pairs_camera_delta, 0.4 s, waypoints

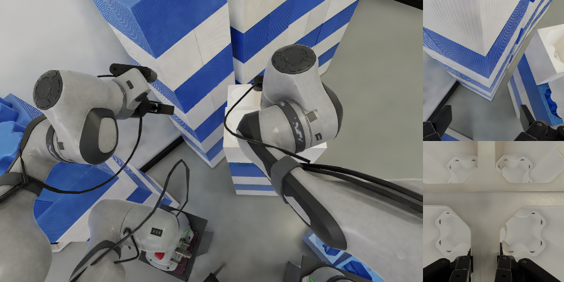R 193 -38 664, 18 28 94, 98 0 -18, 28. L -166 -107 670, 31 -6 95, 93 20 -29, 88. Camera 1468, -16 -42 -89

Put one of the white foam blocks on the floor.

R: position x=+129 y=+11 z=-34 rotation rx=-1.2 ry=-0.5 rz=+0.0 grip=-28
